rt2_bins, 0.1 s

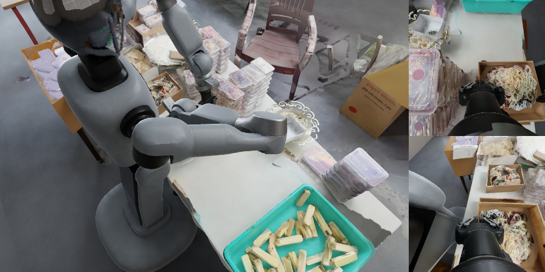R 166 91 131, -12 44 -89, 99 13 -7, 6. L 387 33 131, 0 -30 -95, -100 -7 2, 5. Camera -106 -595 1220, 31 43 -84, 82 -58 1

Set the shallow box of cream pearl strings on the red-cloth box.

0 129 141 128 127 128 120 255 127 135 128 128 127 121 255
